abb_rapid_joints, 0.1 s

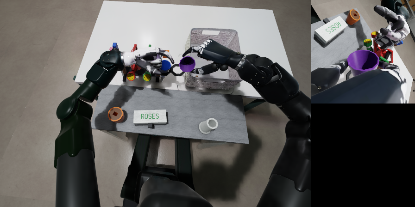R joints -84 -44 66 13 18 -10 17, 508 -15 299, -7 75 -66, 56 58 59, 55, tips -15 71 175, -16 143 183, -23 96 122, -42 99 120, -60 102 115. L joints -64 37 -43 30 -67 -6 -52, 455 64 329, -66 -74 11, 75 -65 15, 51, tips -4 89 170, -7 156 180, 4 105 117, 24 109 118, 42 111 116. Camera 171 60 717, 36 6 -93, 13 -99 -1
T_ROB_R: MoveAbsJ [-84.2,-43.7,65.5,12.9,17.8,-10.1,16.6], vmax, fine, tool0;
T_ROB_R: g_MoveTo 55.0;
T_ROB_R: Set_thumb [-15.0,71.4,175.1];
T_ROB_R: Set_index [-16.5,143.3,183.4];
T_ROB_R: Set_middle [-23.2,95.9,121.9];
T_ROB_R: Set_ring [-42.4,99.3,119.7];
T_ROB_R: Set_little [-60.4,101.7,115.0];
T_ROB_L: MoveAbsJ [-63.7,37.0,-43.3,30.3,-66.5,-6.3,-52.5], vmax, fine, tool0;
T_ROB_L: g_MoveTo 51.0;
T_ROB_L: Set_thumb [-4.1,89.0,170.2];
T_ROB_L: Set_index [-6.6,155.6,180.1];
T_ROB_L: Set_middle [4.4,104.6,116.5];
T_ROB_L: Set_ring [24.0,109.0,117.6];
T_ROB_L: Set_little [42.0,111.2,116.1];

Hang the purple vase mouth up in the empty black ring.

T_ROB_R: MoveAbsJ [-85.4,-40.6,64.9,20.1,25.5,-6.6,21.4], vmax, fine, tool0;
T_ROB_R: g_MoveTo 6.6;
T_ROB_L: MoveAbsJ [-63.7,37.0,-43.5,30.5,-66.3,-6.3,-52.7], vmax, fine, tool0;
T_ROB_L: g_MoveTo 57.8;
T_ROB_L: Set_thumb [-4.1,89.1,170.2];
T_ROB_L: Set_index [-6.5,155.3,180.1];
